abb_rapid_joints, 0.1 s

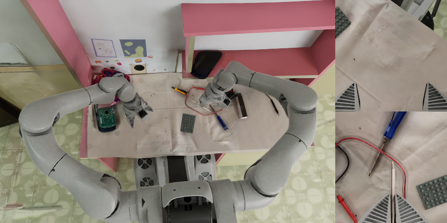R joints 11 -51 -112 -102 -89 59 1, 510 -168 51, 14 17 -97, -76 65 0, 5. L joints -34 50 136 -115 -11 -1 -56, 438 154 109, 0 -10 -99, -57 82 -9, 119. Camera -42 41 1258, 40 -2 -92, -9 -100 -2
T_ROB_R: MoveAbsJ [11.0,-50.6,-112.0,-101.7,-88.6,58.8,1.3], vmax, fine, tool0;
T_ROB_R: g_MoveTo 4.9;
T_ROB_L: MoveAbsJ [-33.6,49.6,136.5,-114.8,-10.5,-1.0,-56.2], vmax, fine, tool0;
T_ROB_L: g_MoveTo 119.2;

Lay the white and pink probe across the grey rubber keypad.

T_ROB_R: MoveAbsJ [11.6,-50.5,-112.9,-104.2,-92.9,58.2,-2.3], vmax, fine, tool0;
T_ROB_R: g_MoveTo 0.0;
